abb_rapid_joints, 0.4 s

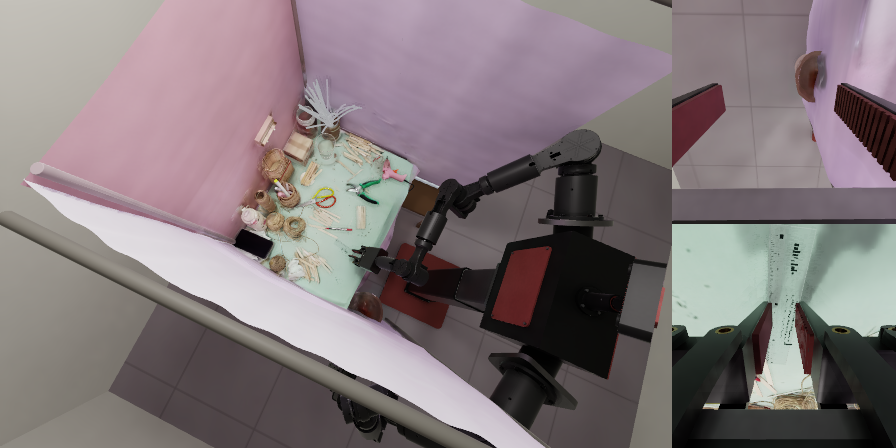R joints -35 113 -151 55 13 -85 96, 488 83 30, 43 -2 -90, 9 100 2, 20. L joints 51 70 -96 -113 -49 143 -50, 368 478 180, -1 1 -100, 2 -100 -1, 86. Camera 531 206 1232, 7 -18 -98, -91 -42 1
T_ROB_R: MoveAbsJ [-35.5,113.4,-150.7,54.7,12.7,-84.7,95.5], vmax, fine, tool0;
T_ROB_R: g_MoveTo 20.1;
T_ROB_L: MoveAbsJ [51.0,70.4,-96.0,-113.0,-48.9,142.7,-49.8], vmax, fine, tool0;
T_ROB_L: g_MoveTo 85.6;

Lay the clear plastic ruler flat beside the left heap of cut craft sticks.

T_ROB_R: MoveAbsJ [-34.7,111.7,-149.6,57.2,13.5,-84.5,94.2], vmax, fine, tool0;
T_ROB_R: g_MoveTo 15.3;
T_ROB_L: MoveAbsJ [50.5,70.4,-95.8,-112.7,-49.0,142.8,-49.8], vmax, fine, tool0;
